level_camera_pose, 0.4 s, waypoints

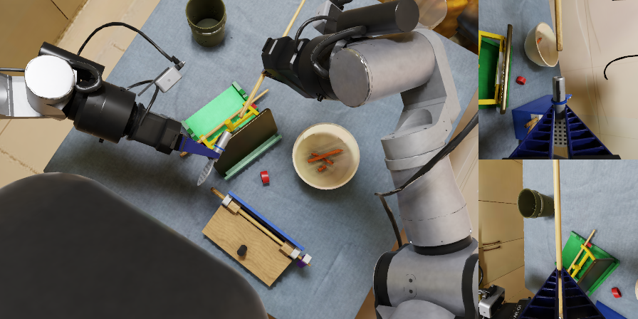R 49 698 274, -41 83 37, 78 53 -33, 6. L -45 729 136, 89 38 -23, 29 -90 -33, 16. Camera 904, 0 99 17, 100 0 0
R512674318459583537578553467006 L489682284589538477529410467016

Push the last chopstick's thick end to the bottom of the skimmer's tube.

R510675317459583537578554467000 L489682284589538477530410468000
